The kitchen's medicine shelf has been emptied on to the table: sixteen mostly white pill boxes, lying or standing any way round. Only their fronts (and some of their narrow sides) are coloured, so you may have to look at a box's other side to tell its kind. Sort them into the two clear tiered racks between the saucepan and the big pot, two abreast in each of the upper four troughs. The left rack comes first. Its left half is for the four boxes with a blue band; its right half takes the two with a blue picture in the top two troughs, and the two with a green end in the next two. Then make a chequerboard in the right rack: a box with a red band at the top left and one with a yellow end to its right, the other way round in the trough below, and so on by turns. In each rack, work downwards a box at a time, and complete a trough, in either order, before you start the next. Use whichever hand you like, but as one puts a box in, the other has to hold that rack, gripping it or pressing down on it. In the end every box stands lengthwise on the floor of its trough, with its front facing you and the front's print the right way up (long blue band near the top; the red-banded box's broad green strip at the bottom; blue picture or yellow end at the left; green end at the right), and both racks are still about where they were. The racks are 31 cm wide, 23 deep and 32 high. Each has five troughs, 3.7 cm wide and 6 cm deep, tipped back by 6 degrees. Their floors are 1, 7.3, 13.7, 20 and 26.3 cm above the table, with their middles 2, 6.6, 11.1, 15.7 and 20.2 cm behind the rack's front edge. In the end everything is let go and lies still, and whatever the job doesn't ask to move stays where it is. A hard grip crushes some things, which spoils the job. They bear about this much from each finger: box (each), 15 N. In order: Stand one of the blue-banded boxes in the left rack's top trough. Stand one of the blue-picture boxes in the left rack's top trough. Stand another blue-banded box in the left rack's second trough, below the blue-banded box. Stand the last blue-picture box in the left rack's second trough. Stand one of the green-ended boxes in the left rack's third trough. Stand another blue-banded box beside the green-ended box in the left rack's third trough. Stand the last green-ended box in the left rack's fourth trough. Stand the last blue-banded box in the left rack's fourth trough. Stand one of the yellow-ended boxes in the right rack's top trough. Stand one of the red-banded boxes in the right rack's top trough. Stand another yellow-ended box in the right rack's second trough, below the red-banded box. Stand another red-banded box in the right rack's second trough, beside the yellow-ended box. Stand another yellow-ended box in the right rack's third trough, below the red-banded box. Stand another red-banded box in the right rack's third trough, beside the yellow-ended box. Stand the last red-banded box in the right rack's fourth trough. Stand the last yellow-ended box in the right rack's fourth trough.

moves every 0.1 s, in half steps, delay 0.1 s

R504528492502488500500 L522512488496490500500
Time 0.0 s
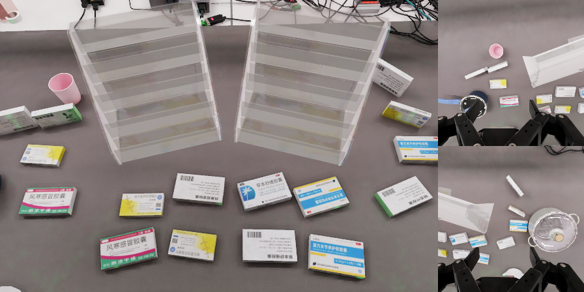C559 R632587390496599489600505503088e638532280 L389593394500599489600499490089e377533284

R508554484502476502500 L546524476492478502500
R512578478504466502500 L568534466488470502500
R516586468506462502500 L582540458486466502500
R518586460508460502500 L586540454486464502500
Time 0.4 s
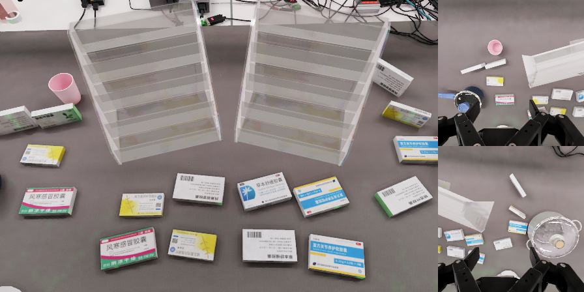C559 R632598390496599488598506516088e638531278 L395597391500599485600501503089e378533284

R520582456508458502500 L582540454486464502500
R520578454508458502500 L580538452486464502500
R520578456508458502500 L578536454486464504500
R520580458510458500500 L578536454484462504500
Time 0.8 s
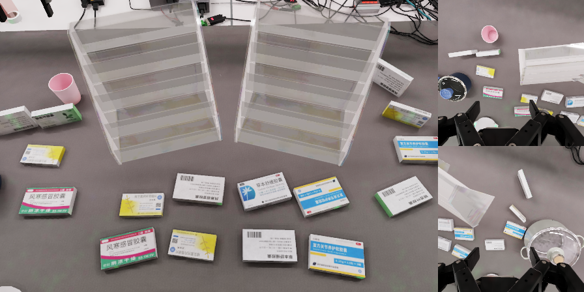C559 R634611386496599490593508537088e638530274 L407603385501598479598504520089e380533284

R522580458510458500500 L580536454484462504500
R522580458508458500500 L580538454484464506500
R522580458508458500500 L578538454484464506500
R522578460508458500500 L580536454484464506500
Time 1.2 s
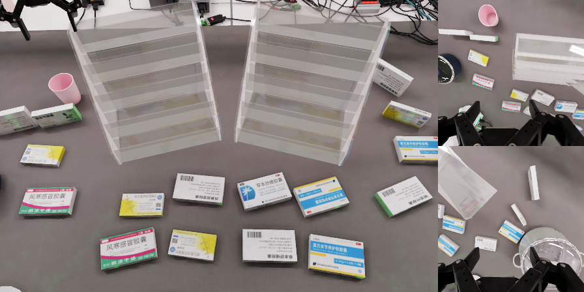C559 R636623382496600491584508553088e638530271 L417609380501596474593508536089e382533285

R522578462508458498500 L580536454484464506500
R522578462508458498500 L578536454484464508500
R520576464508458498500 L578536454484464508500
R520576464508458498500 L578536456484464508500
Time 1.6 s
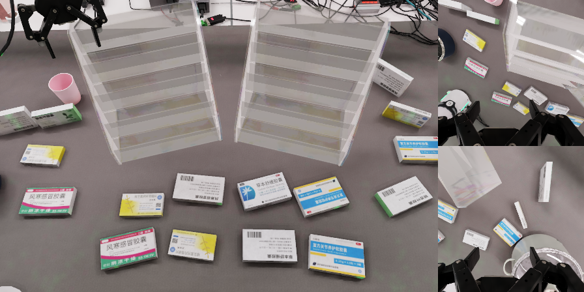C559 R638639378497600493569507572088e638530270 L430615374503594466583517553089e385535287

R520576464508458498500 L580536456484464510500
R520576466508458498500 L580536458484466510500
R520578466508458498500 L580536458484466510500
R518580470508456498500 L582536460484466510500
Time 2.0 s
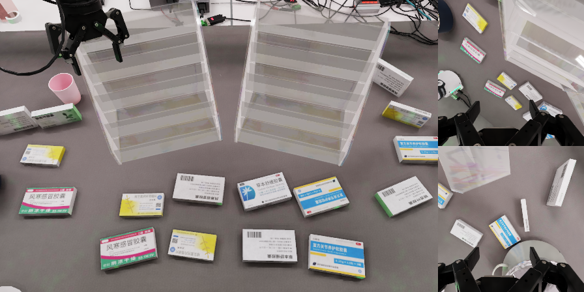C559 R640651373497600495553505584088e639530270 L442621367504591460572526565089e387536290

R518582472506456498500 L582536460486464512500
R516586474506456498500 L582536462486464512500
R516588476506456498500 L584536464486466512500
R516590478504456496500 L584536466486466512500
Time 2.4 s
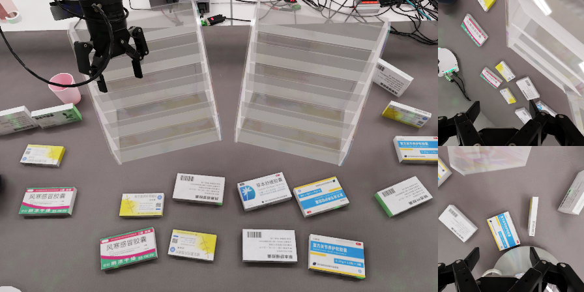C559 R642664369498600498534503594088e639530273 L453627361504588453558536573089e391538293

R516590478504458496500 L584536466486466514500
R514590480504458496500 L586536468486466514500
R514590482504456498500 L588534470486466514500
R512590484504466498500 L590534470484466514500
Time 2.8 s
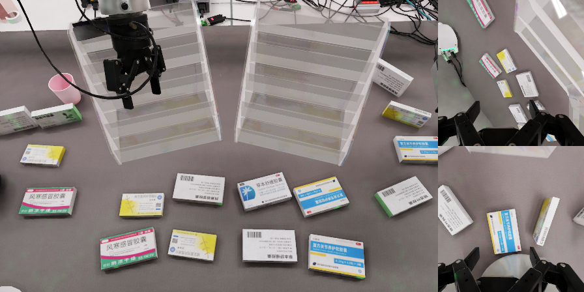C559 R644678365499600499513501599088e640532280 L463634354505585448542545579089e395541296

R512592486502476498500 L590534470484468514500
R510566492502486498500 L590534472484468516500
R508538496502492498500 L590534472484468516500
R508514502502494498500 L568522482490476510500
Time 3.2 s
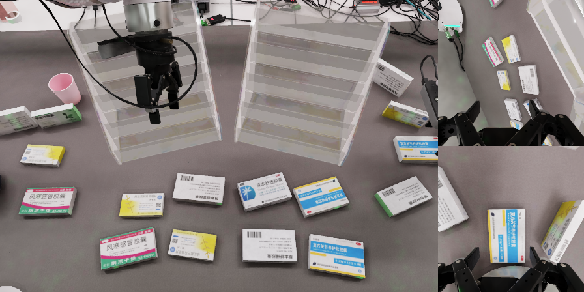C559 R645690363499600499505501600088e640534287 L475640349506581442524555580089e400545299

R508498504 L562520484490478510500
R508492504 L558516486490480510500
R508492504 L558512484490480510500
R506492504 L546508490494484506500
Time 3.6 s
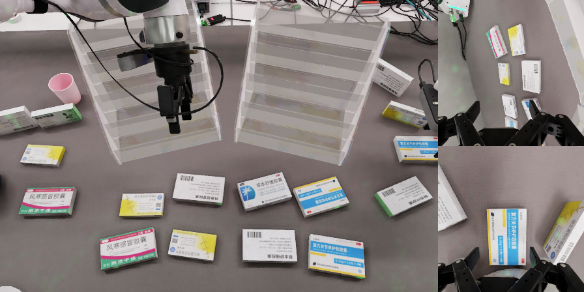C559 R645690363500600500504500600088e640535289 L482644346507579439513560579089e403548302

R504494502 L544508490494486506500
R500494500 L540506492494488504500
R498494500 L538504492494488504500
R498496500 L536504492494488504500
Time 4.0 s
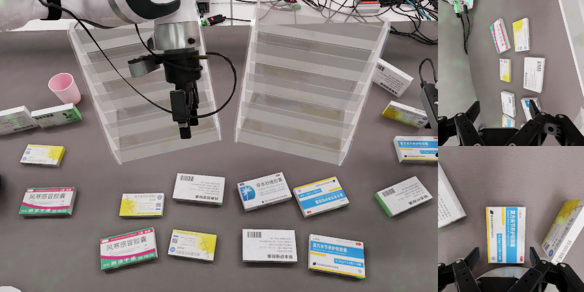C559 R646690364500600500503500600088e640535289 L486646344507578438507562578089e406550303

L536504492494490504500
R498500496 L534504494494490504500
R498500496 L534502494496490504500
R498502496 L534502494496490502500
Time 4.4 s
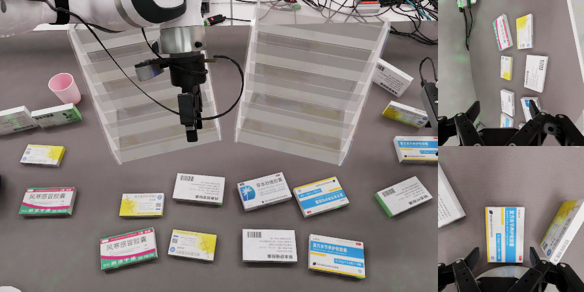C559 R646689364500600501503499600088e640535288 L488647343507577437503563577089e407552304

R500502496 L528498494496492502500
R500502494 L524498498496494500500
R500502496 L520496500
R500500496 L518494500
